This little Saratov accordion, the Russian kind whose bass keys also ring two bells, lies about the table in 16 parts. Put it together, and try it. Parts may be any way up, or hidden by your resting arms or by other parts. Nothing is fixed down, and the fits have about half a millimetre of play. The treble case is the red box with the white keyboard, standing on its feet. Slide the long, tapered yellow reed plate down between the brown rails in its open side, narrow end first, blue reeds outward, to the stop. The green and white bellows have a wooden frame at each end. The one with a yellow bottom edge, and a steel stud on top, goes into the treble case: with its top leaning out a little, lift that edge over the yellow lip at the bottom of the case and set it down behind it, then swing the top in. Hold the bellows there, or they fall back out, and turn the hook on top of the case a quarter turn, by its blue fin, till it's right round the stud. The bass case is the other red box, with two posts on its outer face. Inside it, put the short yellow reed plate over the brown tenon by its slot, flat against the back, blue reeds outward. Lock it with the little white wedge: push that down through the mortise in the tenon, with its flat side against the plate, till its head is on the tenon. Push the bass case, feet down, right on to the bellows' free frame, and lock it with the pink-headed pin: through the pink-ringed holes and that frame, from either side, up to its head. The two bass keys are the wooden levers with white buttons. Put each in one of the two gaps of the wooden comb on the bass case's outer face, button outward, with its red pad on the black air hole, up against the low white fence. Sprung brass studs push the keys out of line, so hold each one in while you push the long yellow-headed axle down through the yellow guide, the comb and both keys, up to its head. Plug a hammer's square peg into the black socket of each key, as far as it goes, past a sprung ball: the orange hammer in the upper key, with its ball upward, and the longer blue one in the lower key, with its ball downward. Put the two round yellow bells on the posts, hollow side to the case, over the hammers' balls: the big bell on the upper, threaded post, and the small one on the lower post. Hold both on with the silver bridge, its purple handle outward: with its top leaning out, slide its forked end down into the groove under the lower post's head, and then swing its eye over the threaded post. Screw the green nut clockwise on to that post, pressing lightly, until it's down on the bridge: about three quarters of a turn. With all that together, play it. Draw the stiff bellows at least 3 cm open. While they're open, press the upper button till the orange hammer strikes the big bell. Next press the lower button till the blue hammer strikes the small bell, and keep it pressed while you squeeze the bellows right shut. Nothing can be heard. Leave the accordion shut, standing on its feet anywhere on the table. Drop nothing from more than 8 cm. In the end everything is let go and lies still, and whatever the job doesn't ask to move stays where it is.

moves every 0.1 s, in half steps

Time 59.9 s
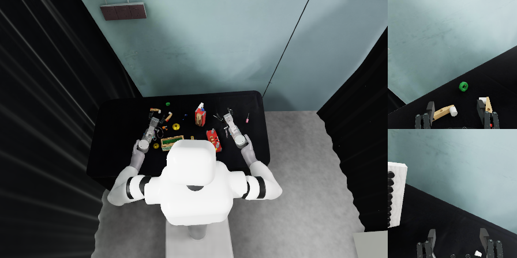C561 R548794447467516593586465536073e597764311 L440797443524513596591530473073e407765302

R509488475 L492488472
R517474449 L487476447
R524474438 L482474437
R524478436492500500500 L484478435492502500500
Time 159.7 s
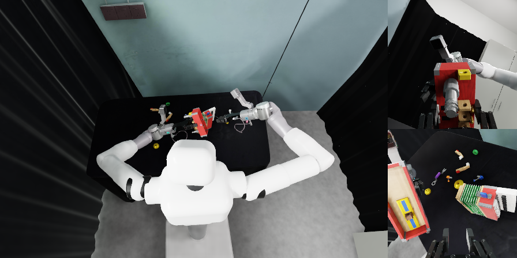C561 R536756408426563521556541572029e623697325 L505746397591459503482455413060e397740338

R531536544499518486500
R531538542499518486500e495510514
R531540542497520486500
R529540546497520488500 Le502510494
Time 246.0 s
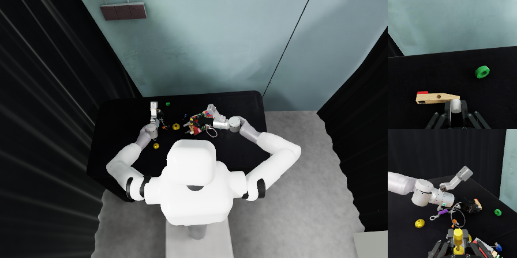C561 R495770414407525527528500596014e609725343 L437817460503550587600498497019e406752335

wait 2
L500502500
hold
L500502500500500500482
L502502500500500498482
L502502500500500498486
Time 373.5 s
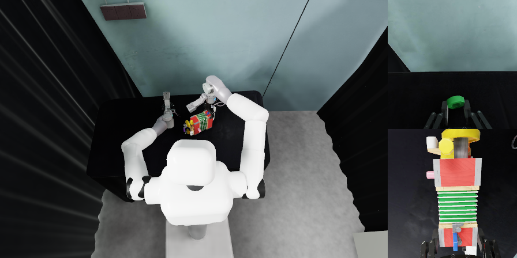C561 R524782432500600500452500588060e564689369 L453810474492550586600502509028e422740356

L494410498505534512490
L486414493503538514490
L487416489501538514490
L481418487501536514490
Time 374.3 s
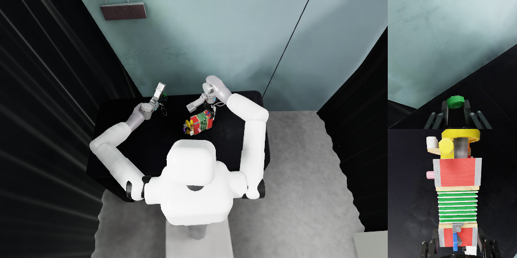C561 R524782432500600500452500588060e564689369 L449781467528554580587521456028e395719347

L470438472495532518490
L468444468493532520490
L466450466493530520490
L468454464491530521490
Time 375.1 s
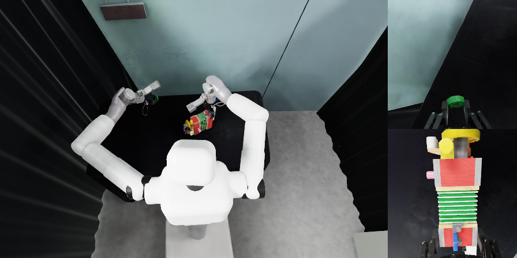C561 R524782432500600500452500588060e564689369 L438766450539576552549531418028e388700340

L459480458485522525490
L461488454486522527490
L461494456484520527490
L465502454482520527490e504482502
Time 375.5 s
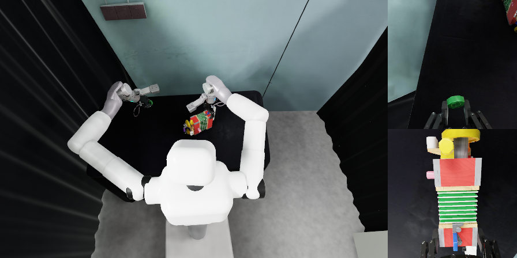C561 R524782432500600500452500588060e564689369 L430765440530589535528527408028e388694340

L465506456484518529490e506484504
L467516456482516529490
L467524452480516531490
L469532454480512531490
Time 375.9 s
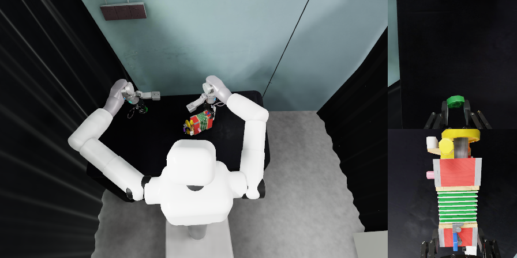C561 R524782432500600500452500588060e564689369 L422769430513597520512518402028e390690342

L469538456480510531490
L473548458480508531490
L474554460482506533490
L486536475487504521490
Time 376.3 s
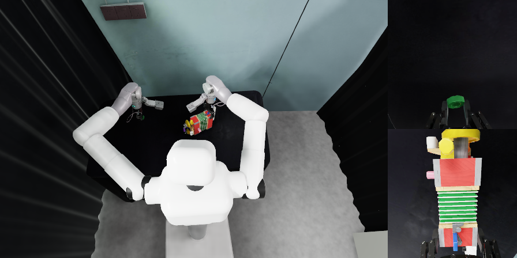C561 R524782432500600500452500588060e564689369 L417778422492599506505507400028e395688346

L489540477487502519490e528494526
L481554477485500525490e536500534
L485548479487502523490
L487552481489500521490
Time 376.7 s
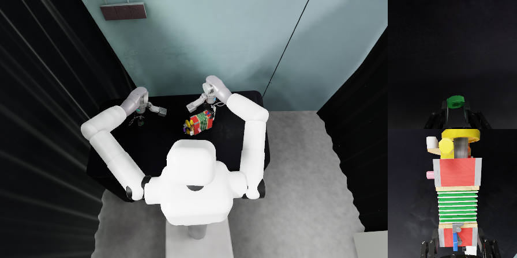C561 R524782432500600500452500588060e564689369 L414788418477597498504499400028e401689352

L485562483487496525490
L489564481487498523490
L493566486489498521490
L491566490489496521490
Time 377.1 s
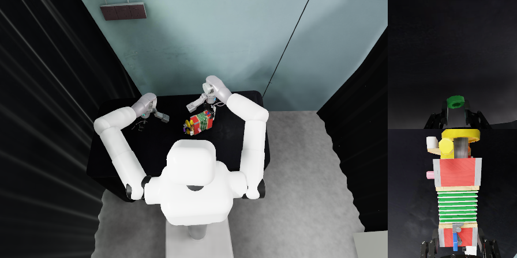C561 R524782432500600500452500588060e564689369 L412800415462592490507492401028e410696360

L495562490489496519490
L496550492493496516490
L496528496497498510490
L498522498
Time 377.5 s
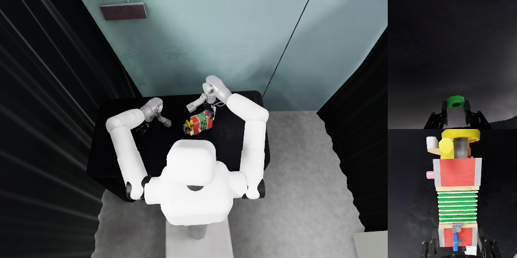C561 R524782432500600500452500588060e564689369 L411809414454588485510488401028e417703364

L498522500498498504490e506530504
L498526498e508532504
L504524498498498502490
L500516500
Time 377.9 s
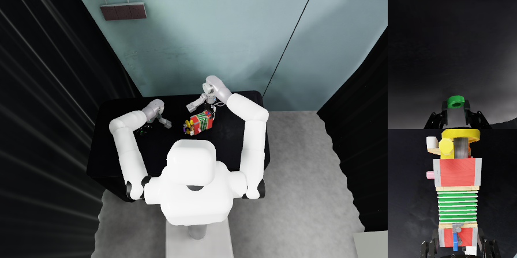C561 R524782432500600500452500588060e564689369 L411813414452586483511487401028e419708365

L500516500
L498516500500500502490
L500510500
L500508500
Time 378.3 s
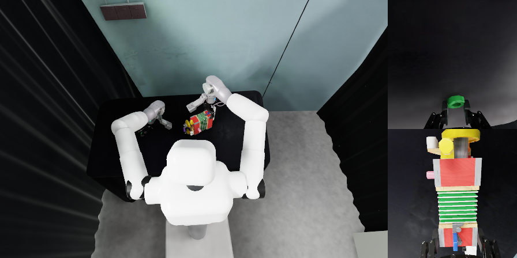C561 R524782432500600500452500588060e564689369 L411815414452586483511487401028e420710365

L498508502
L498506500
hold
hold
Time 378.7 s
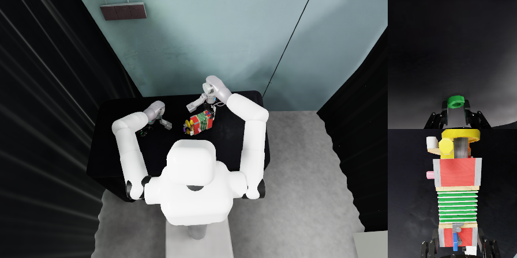C561 R524782432500600500452500588060e564689369 L411816414452586483511487401028e421711365

hold
L498500500500500500514
L498500500500500500513
L500500500500500500511
hold
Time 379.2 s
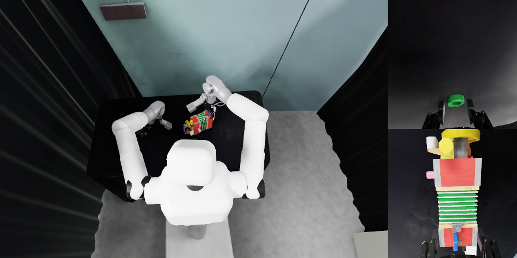C561 R524782432500600500452500588060e564689369 L411816414452586483511487401039e421711365

hold
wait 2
L514474505502498496500
L527450510503498490500
L521456513504500492500
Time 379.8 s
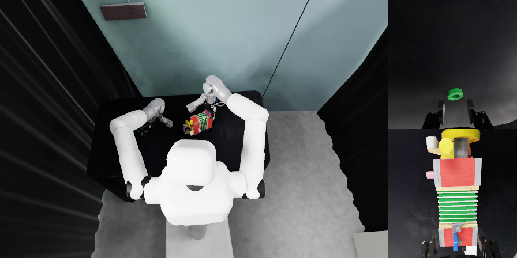C561 R524782432500600500452500588060e564689369 L414811415455588484511488401039e418706364

L506470506507498482505
L502476496510498469505
L490468499514496465500
L490468495514496463500
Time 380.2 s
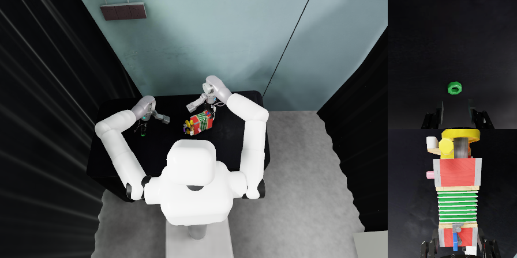C561 R524782432500600500452500588060e564689369 L414806415474596490510493401044e406701357

L490474495514496463500
L492480496514496463500
L494496498511498475500
L496508498505498490500
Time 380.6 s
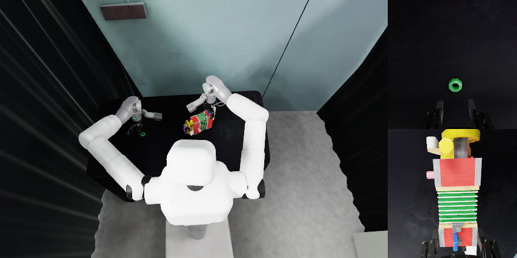C561 R524782432499600500452500588060e564689369 L412804414494600498511499401044e394700347

L504516498502500494500
L504516498502500494500
L500514500502498494500
L498514500502498494500
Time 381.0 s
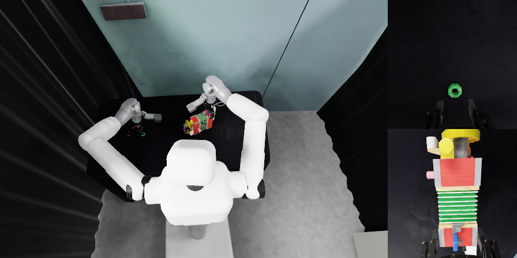C561 R524782432499600500452500588060e564689369 L412807414498600499511500401044e393702346

L498510500
L500504498
hold
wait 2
L500516502
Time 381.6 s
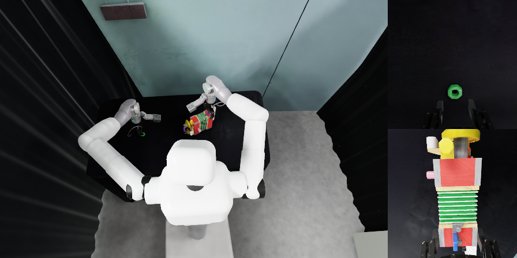C561 R524782432499600500452500588060e564689369 L412808414499600500512500401044e392703346

L500530500
L502530498
L504524500
L502520502
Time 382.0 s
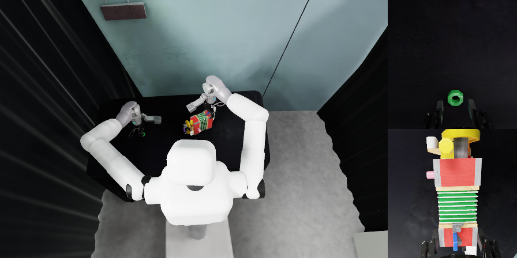C561 R524782432499600500452500588060e564689369 L412813414499600500512500401044e393706347

L502520500
L502512500
L502510500
L502512502
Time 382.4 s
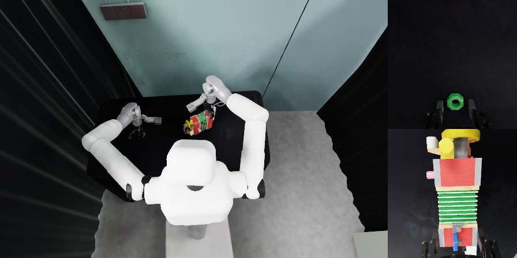C561 R524782432499600500452500588060e564689369 L412816414499600500512500401044e394707348

L502514502
L502512502
L502506502500500498486
L502502502500500498486
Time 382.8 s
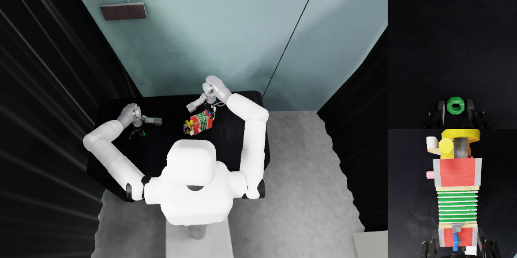C561 R524782432499600500452500588060e564689369 L412818414500600500512500401036e394708348

L502500502500500500491
hold
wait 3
L500502500
hold
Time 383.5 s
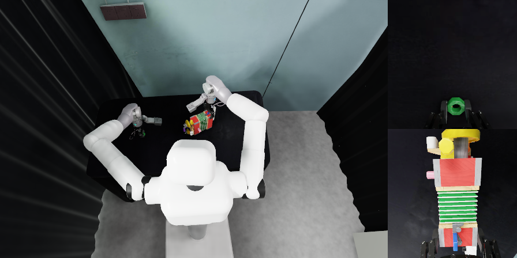C561 R524782432499600500452500588060e564689369 L412818414500600500512500401031e395708348

L500502500500500500470
L500502500500500500470
L500500500500500500474
L500500500500500500474
L500500500500500500474
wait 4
L515468513504494498490
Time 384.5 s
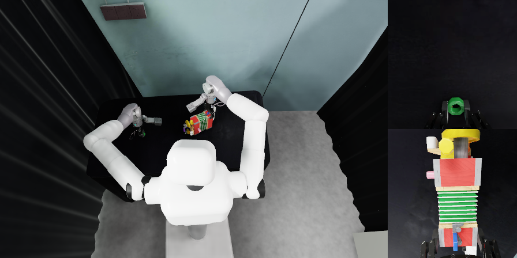C561 R524782432499600500452500588060e564689369 L413818414500600500513500401027e395708348

L530436526508488496490
L549420547512478491490
L560424559513470489490
L564428558511468487490
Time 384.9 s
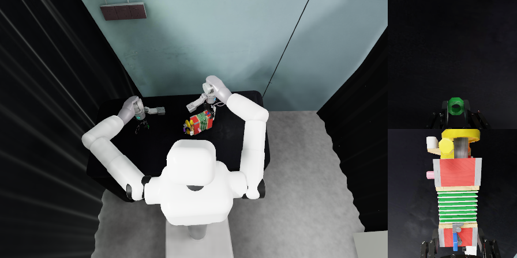C561 R524782432499600500452500588060e564689369 L421805421504600506528505404027e395705349

L563430554509468483490
L557434549507468482490
L555436543505470482490
L554440537503472478490
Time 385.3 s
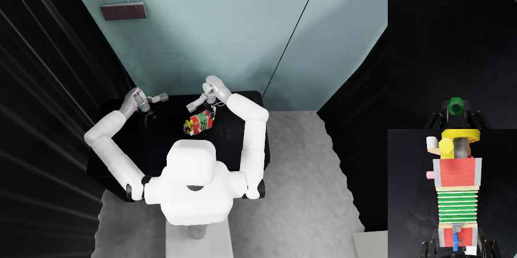C561 R524782432499600500452500588060e564689369 L435791431517598513553502415027e397704351

L556442533503472476490
L554450525498474474490
L555454519496476470490
L551458515496476470490
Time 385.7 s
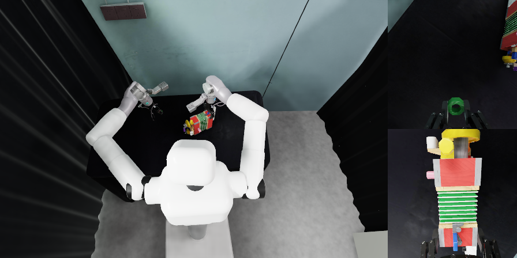C561 R524782432499600500452500588060e564689369 L447780436533593516567489427027e398706352

L551460511494478470490
L549464509494480468490
L547466507494482468490
L542470501492484466490
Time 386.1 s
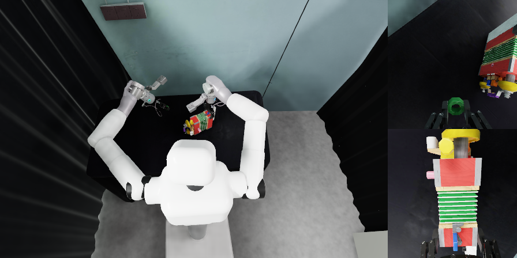C561 R524782432499600500452500588060e564689369 L458773438552584518571469437027e398710351

L538472502490484467490
L534476502490484467490e494508494
L534476500490484467490e492506492
L524480499490486471490
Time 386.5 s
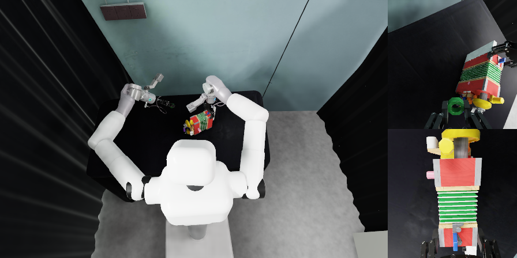C561 R524782432499600500452500588060e564689369 L467767437569570519567447448027e397713350

L526482496490486469490
L524486495490486467490
L521488491490488467490
L515492491488488467490e487516483
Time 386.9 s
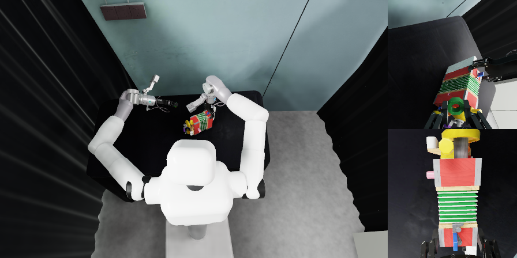C561 R524782432499600500452500588060e564689369 L473763436583552521556428459027e395718347

L513496489488486467490e487514481
L505506486486486469490
L505510484486488469490
L503512482486486469490
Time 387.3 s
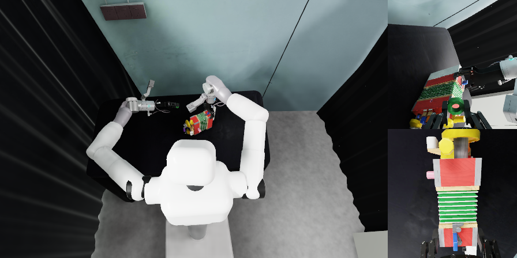C561 R524782432499600500452500588060e564689369 L475762434591533526540413471027e393723343

L501516478484486469490
L496526474484486469490
L496530472484486469490
L496540462480486471490
